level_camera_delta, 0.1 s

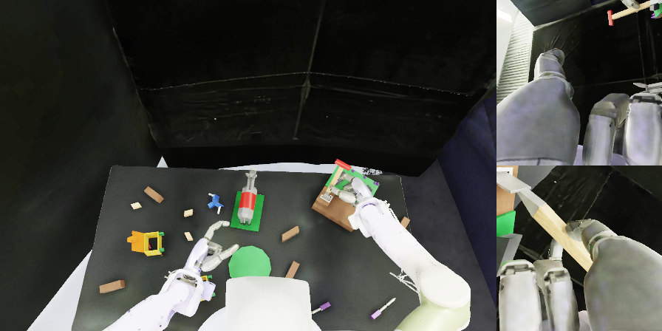R 316 1142 541, -77 50 40, -59 -32 -74, 14, tips -37 -92 191, -35 -110 190, -18 -81 94, 4 -77 91, 19 -89 78. L -41 1039 305, 94 -3 33, -29 43 86, 83, tips -57 56 197, -56 154 196, -19 77 97, 5 76 97, 19 85 80. Camera 1285, 1 88 48, 100 -1 0

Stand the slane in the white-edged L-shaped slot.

R501500500501500500521i500500500 L500500500500500500503t500500500i500500500
